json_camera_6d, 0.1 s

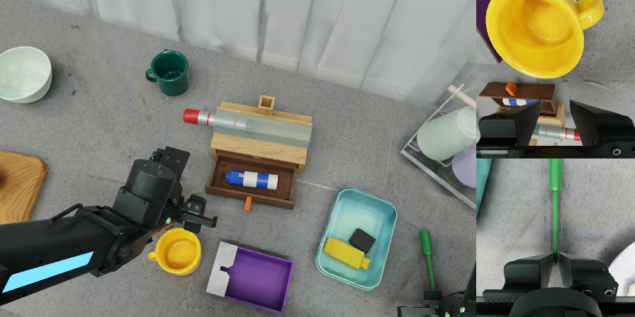R 353 261 715, 12 24 96, 99 -1 -12, 7. L -92 77 730, 31 -8 95, -93 -25 28, 41. Camera 780, 0 -39 -92
{"right": {"position": [0.353, 0.261, 0.715], "rotation": [0.024, -0.970, 0.241, 0.993, -0.005, -0.119], "gripper": 0.007}, "left": {"position": [-0.092, 0.077, 0.730], "rotation": [-0.217, 0.964, 0.151, -0.926, -0.253, 0.281], "gripper": 0.041}}

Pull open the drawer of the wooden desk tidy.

{"right": {"position": [0.353, 0.261, 0.715], "rotation": [0.024, -0.970, 0.243, 0.993, -0.005, -0.117], "gripper": 0.000}, "left": {"position": [-0.092, 0.077, 0.730], "rotation": [-0.218, 0.964, 0.150, -0.926, -0.253, 0.279], "gripper": 0.042}}
